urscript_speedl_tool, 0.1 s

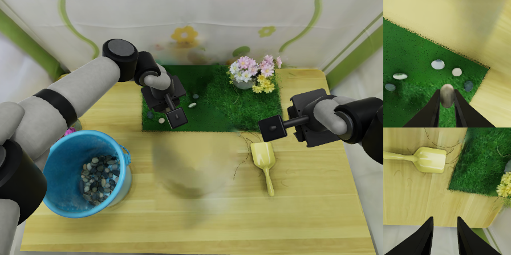R 228 489 170, 0 99 15, -25 -14 96, 26. L -79 606 265, 1 99 -13, -90 -4 -42, 16. Camera 731, -1 95 33, 100 2 0

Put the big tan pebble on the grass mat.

speedl(in_tool([0.000, 0.000, 0.000, 0.00, 0.00, 0.00]), a=5) # right
rq_move(181) # right
speedl(in_tool([-0.001, -0.058, 0.063, 0.02, 0.01, -0.02]), a=5) # left
rq_move(227) # left
